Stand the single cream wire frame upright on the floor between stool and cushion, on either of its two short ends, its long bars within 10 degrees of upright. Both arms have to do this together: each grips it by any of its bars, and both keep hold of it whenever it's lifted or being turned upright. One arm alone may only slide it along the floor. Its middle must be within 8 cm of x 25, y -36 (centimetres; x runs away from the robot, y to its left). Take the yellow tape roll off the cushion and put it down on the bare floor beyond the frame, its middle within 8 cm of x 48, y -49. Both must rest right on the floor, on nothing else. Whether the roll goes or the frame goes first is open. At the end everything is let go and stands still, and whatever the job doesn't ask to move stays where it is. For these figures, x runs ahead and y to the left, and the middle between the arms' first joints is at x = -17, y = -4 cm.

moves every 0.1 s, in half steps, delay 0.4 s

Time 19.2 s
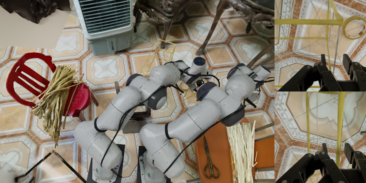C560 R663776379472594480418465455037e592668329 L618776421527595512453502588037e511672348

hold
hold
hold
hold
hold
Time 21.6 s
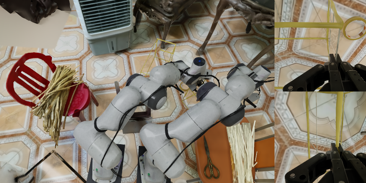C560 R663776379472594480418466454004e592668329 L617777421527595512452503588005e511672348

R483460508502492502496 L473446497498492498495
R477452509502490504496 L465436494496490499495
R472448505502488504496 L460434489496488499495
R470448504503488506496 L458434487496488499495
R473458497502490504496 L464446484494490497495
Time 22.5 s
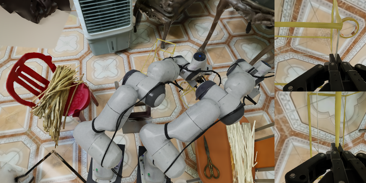C560 R662769384472594481422467447004e590666329 L613765422526595514447503585005e507663347

R488488481 L493498493
R488488481 L495496493
R488488481 L495496495
R488488481 L495496495
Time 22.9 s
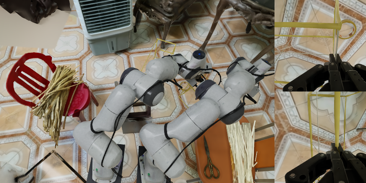C560 R661768385472594481424466445004e590665330 L611761421526596513445503583005e505658346

R490492483 L498498496
R490498485
R492502487 L500504500
R495504493 L502506504
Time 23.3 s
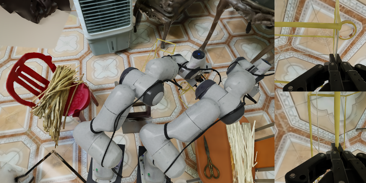C560 R660767385472594481424466445004e590664329 L610761421526596513444504583005e505657345

R498504496 L505504505
L505502505
L505500507
R502502502 L505500505
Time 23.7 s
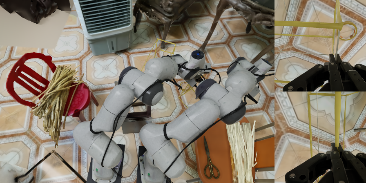C560 R659766383472594481424466445004e589661328 L609761420527595512444505582005e504656345

R502502502 L505500505
R502502502 L505502505
R502502502 L505502505
R502502502 L505502505
R502502502 L505502505
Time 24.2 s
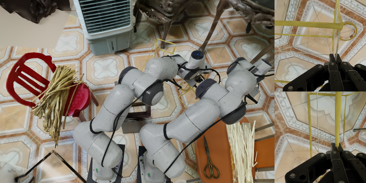C560 R659766383471594481424466445004e589661328 L609761420527595512444505583005e504656345

R502502502 L504502503
R502502502 L504502503
R502502502 L502502504
R502502502
R502502502
R502502502
R502502502
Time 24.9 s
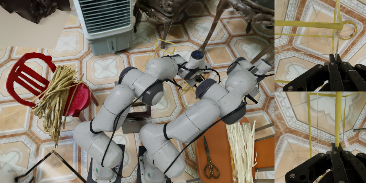C560 R659766383471594481424466445004e589661328 L609761420528595513445505583005e504656345

hold
hold
hold
hold
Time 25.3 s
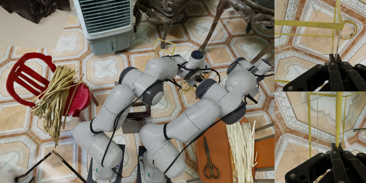C560 R659766383471594481424466445004e589661328 L610761421528595513445505583005e504657345

L500498496
L500498496
R500498500500498500496 L496492497
R498496502 L493488495
R493490507502494502496 L485474494498496500495
R487484510504492503496 L479462493496494500495
R480478515507486505496 L468444488496490499495
R474474515509484507496 L460428483494486499495
R466470516511480509496 L450414472494484499495
R460468515511478511496 L443406465494482497495
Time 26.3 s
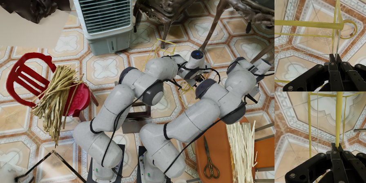C560 R659766384472594481424466445004e589661329 L610761421528595513444505583005e504656346

R455468514514476512496 L440398455492482497495
R449470512516476512496 L439394447492482497495
R445474511520474516496 L440392439491480495495
R439478510522474517496 L441390433491480495495
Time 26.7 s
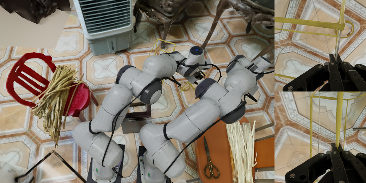C560 R657764387472594482428467439004e588661329 L608755422529595512440508580005e502653345

R433484508525474519496 L444392424491480495495
R429490509527476521496 L448394420489480493495
R423500510529476523496 L455402413489480493495
R419508510531478524496 L461410410491480491495
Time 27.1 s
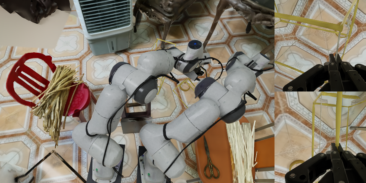C560 R653760390470594483438467429004e587658329 L603741419531594511434513574006e496642340

R417520512533478524496 L470426403491482491495
R413530513535480524496 L478438400491482491495
R409544513537482524496 L486460399491484489495
R405554516537484524496 L494474400492486487495
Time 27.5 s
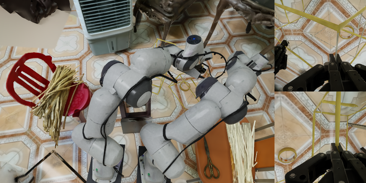C560 R647758392465592486452469418004e587655327 L599726411535593509428520566005e489632333

R403564514535488522496 L498496405494486487495
R399570516535490522496 L505510409494488487495
R398578519533492522496 L509526412496488486495
R396584523531492524496 L512540418496490486495
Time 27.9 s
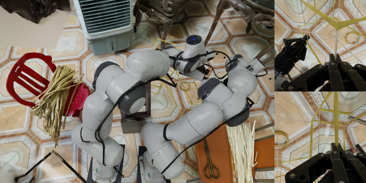C560 R636764393454589493469477408004e588654324 L599717398539592506423530557005e484625324

R400584524529496523496 L513552426497490488495
R404582526527498523496 L514558434497492488495
R418572524525500519496 L515556446499494490494
R431564525522504515496 L517552456501496490494
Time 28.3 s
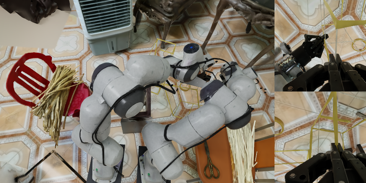C560 R626775393447585500478487403004e590655321 L601720388545589504422537550006e483622320

R448546522518506512496 L516538466503498492494
R460530521513508508496 L513524474503500494494
R470514518511508505496 L508510483
R476504517511508505496 L502502488
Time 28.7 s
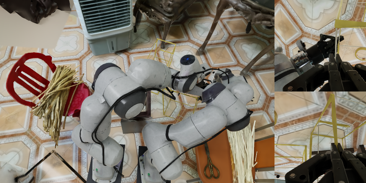C560 R616787394439579505485494401004e593660321 L602730380549587503421542545006e484623321

R478500515508508503496 L501498488506504497495
R478500515508508503496 L501496488504504500495
R478500515508508503496 L501496488506504499495
R478500515508508503496 L501496488506504499495
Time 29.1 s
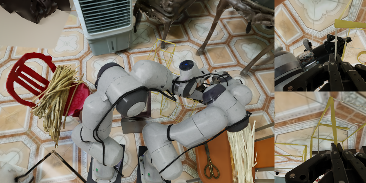C560 R613792395437577506486497401004e594664322 L604734378550586503422544543006e486624322

R479500511506508503496 L501496488
R482500504504506501496 L503494490
R490498499 L505490489
R494496499 L503488494
R496494499 L502488498
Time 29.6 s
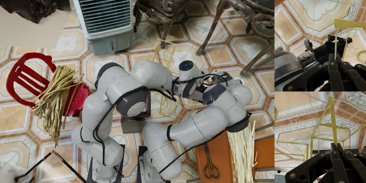C560 R612792396436577509484499401004e594664321 L603735378551586503422544545005e486624322

R496496500 L500488500
R494496501 L498490500
R494498499 L498490500
R496500499 L498492500
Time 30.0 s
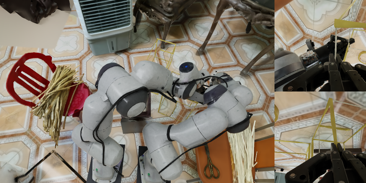C560 R611792397436576512482500402004e595663321 L604735377551586504423544546005e486624322

R496500497 L498494500
R496502497 L498494500
R496504497 L498496498
R495504495 L498496498
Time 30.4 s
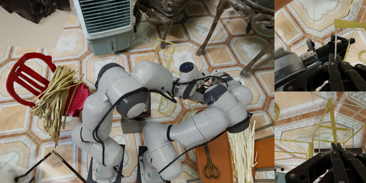C560 R611792397436576512482501402004e595663320 L604735377551586504423544546006e486624322

R497506494
R497506494
R498506496
R498506496
R498520496497500504496 L504512503496498502495
R495532495493500507496 L511528509493498507495
R495536495491500509496 L513532510493498507495
R500540498491500509496 L518536512493500509495
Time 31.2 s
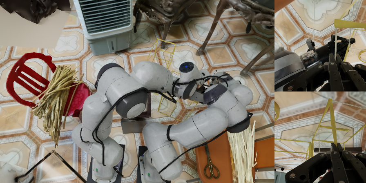C560 R610791397436576512482501402004e594662320 L604734377551586504423544546006e486624321

R508534501493500505532 L520532514495500507530
R515530504494502503532 L520530516497500504530
R517526504494502501532 L518526516498500502530
R517518504494500501520 L510534515497500504519
R516508502494500499507 L500546514497500506507
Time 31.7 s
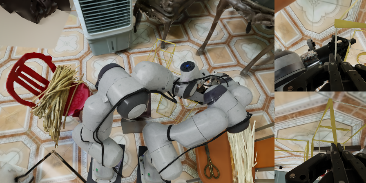C560 R608793396434574511483499402004e595664321 L603735376549587503421543544005e487624321

R518502502494500499500 L494550515497500506500
R514500500494498499500 L496550515497502506500
R508498497494498501500 L499544512
R501500496494498501500 L503532510
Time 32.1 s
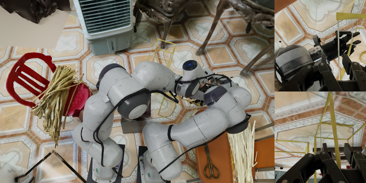C560 R608796396432573512482499402036e596667321 L607732376550587503422544544035e487624321

R500502496 L505516507
R499502494 L502502502
R499502494 L502494498
R509492493 L491480495
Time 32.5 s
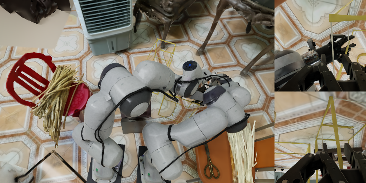C560 R610796397433573511482498402036e596668322 L605738378547588502421542544035e489626323

R517482494 L483470494
R529466492500498500507 L471450494500500500507
R539452491500500500507 L461432493502500500507
R541436491500500500510 L456412489502500500510
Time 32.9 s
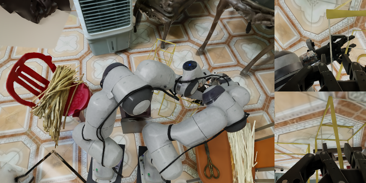C560 R610796397433573510482496402036e596668323 L606740379547588501421542544035e490628325

R539424489 L454402486
R527420491502500498505 L457404481500500500505
R517418490 L463410478
R505430491 L469428478
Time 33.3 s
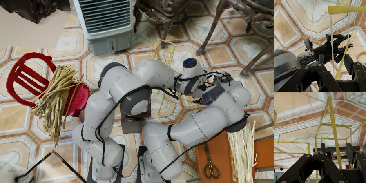C560 R613793397432573509482496402043e596668323 L606734380548588501421542544043e488626324

R497442492 L475444479
R493460491 L481466480
R489476491 L484482482
R487484490 L486492484
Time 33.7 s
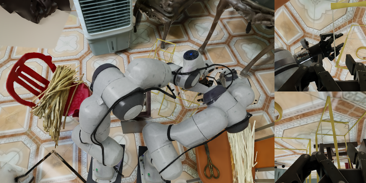C560 R618785397433573509482496402047e595665321 L603722381547588501421541545047e483622319

R487488490 L486494484
R487488490 L486494486
R487488492 L488494483
R487488492 L486494486
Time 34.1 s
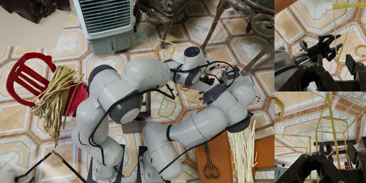C560 R620779397433574509483496402048e594662321 L602716380547588502421541546047e481620315

R491488495 L487494490
R496492497 L491494493
L494496499
R500504504
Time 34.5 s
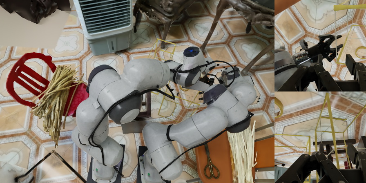C560 R619778396433574509483496402048e594662320 L601716379547588501420542544047e480619315

R501506506 L502502504
R501506506 L504504503
R502504504 L504502503
R502504504 L506502501
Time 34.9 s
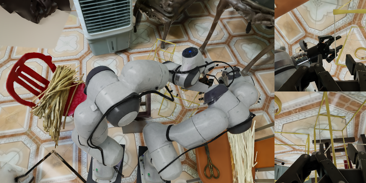C560 R618776395433573509482496402048e594659319 L600715378547588501421542543047e479618313

R502502504 L506502501
R502502504 L506502501
R502502504 L506502501
R502502504 L506502501
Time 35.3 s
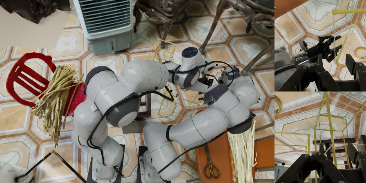C560 R618777395433574509482496402048e594659319 L599715378547588501421542544047e479618313

R502502504 L506502503
R502502504 L504502503
R502502504 L504502503
R502502504 L504502503
R502502504 L504502503
R502502504 L506502503
R502502504 L506500503
L504498503
L504498501
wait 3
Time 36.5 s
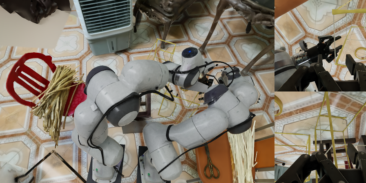C560 R618777395433574510482496402048e594659319 L599715378547588501421542544047e479618313

hold
hold
hold
hold
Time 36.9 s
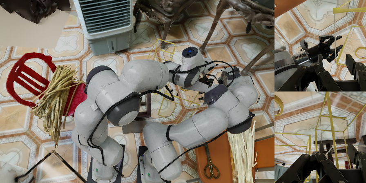C560 R618777396433574510482497402048e594660319 L600715378548588501421543544047e479619313

hold
hold
hold
hold
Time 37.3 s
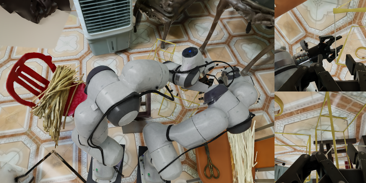C560 R618777396433574510482497402048e594660319 L600715378548588501421543544047e479619313

hold
hold
hold
hold
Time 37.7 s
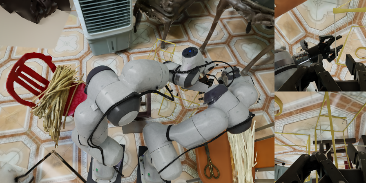C560 R618777396433574509482496402048e594660319 L600715378548588501421543544047e479619313

done
